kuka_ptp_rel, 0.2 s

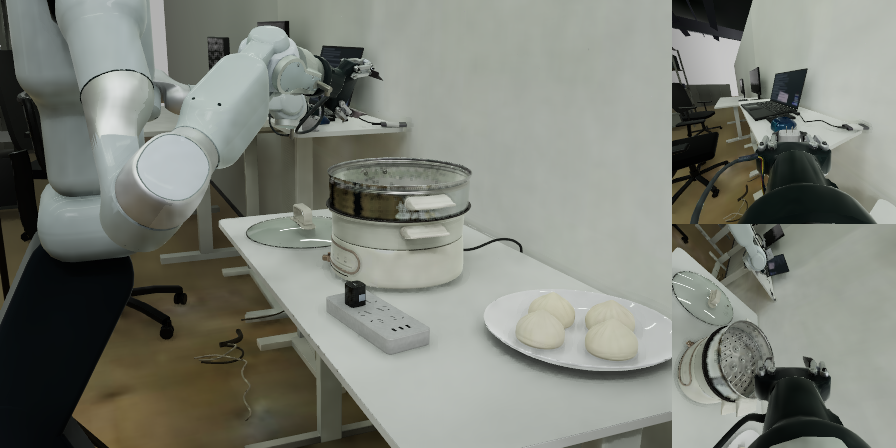R joints -53 46 7 135 -31 -28 -32, 492 -52 377, 81 53 -25, 40 -19 89, 70. L joints 30 -44 -3 -67 -62 1 -59, 628 700 252, 51 83 -21, 85 -53 0, 47. Camera -47 -1260 501, 35 90 -27, 93 -36 0

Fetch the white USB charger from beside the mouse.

R: GRIP(69.2)
L: GRIP(2.5)
